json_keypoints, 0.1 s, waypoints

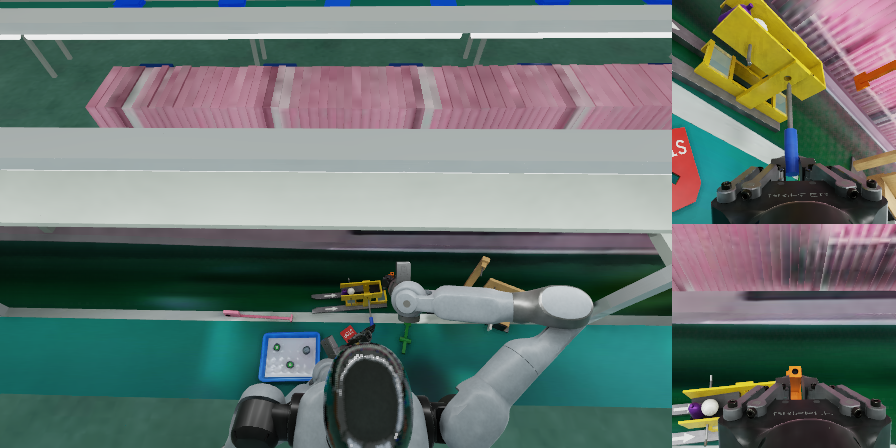R 471 -130 271, 62 1 -78, 1 -100 0, 12. L 348 -68 101, 70 -51 -50, 7 -65 76, 14. Camera -81 37 1383, 57 3 -82, 2 -100 -2
{"right": {"points": [396.9, -131.1, 365.5, 471.2, -114.2, 271.4, 471.5, -146.2, 271.4]}, "left": {"points": [264.2, -6.5, 161.7, 349.0, -78.9, 114.2, 346.7, -57.1, 88.7]}}

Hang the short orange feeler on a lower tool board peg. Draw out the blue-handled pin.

{"right": {"points": [388.9, -156.2, 362.3, 462.9, -145.8, 267.9, 462.9, -165.8, 267.8]}, "left": {"points": [264.8, -6.2, 161.4, 349.2, -74.1, 108.6, 347.8, -61.1, 93.5]}}
